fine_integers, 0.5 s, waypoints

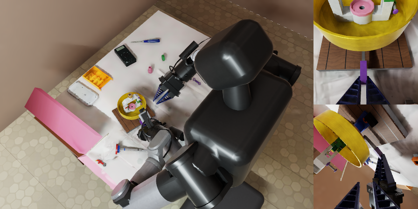R 346 -62 130, 28 79 -55, -73 -19 -65, 21. L 344 41 37, 73 -23 -65, -30 -95 0, 10. Camera -42 415 1153, 32 -39 -86, -78 -62 -1
34621,-6207,13017,-18844,10528,1932,2128,34379,4123,3672,27092,-4157,12537,980

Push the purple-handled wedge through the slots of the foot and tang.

34539,-6278,13040,-18851,10518,1935,1997,35065,3901,3272,26866,-4193,13162,0
